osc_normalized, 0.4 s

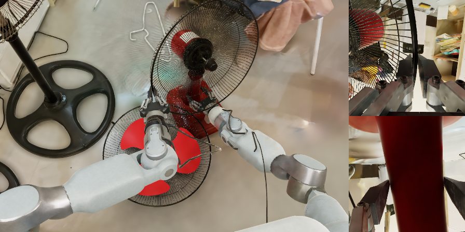R 745 -138 131, 89 27 -35, -29 96 1, 68. L 626 49 450, 93 -14 -34, 11 99 -10, 8. Camera 81 118 1433, 40 -10 -91, -25 -97 0

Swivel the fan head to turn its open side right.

[0.002, -0.004, 0.000, 0.000, 0.000, 0.000, 0.48, -0.059, -0.045, 0.000, 0.004, 0.004, 0.082, 1.00]
